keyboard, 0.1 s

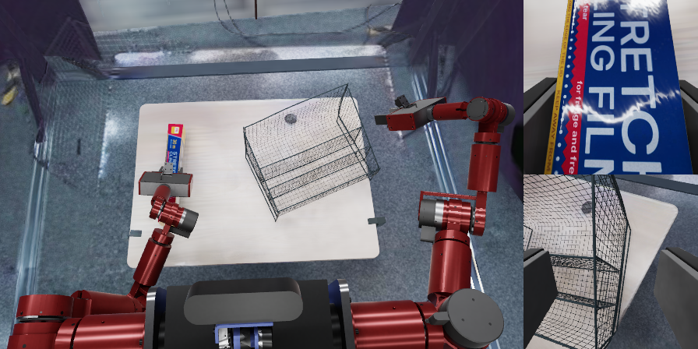R 359 1045 589, -54 76 37, 79 31 52, 55. L -302 1228 487, -7 74 67, 99 11 -2, 50. Camera 1291, -1 93 36, 100 1 0

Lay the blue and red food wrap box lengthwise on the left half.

R> x1 L> f6 x11
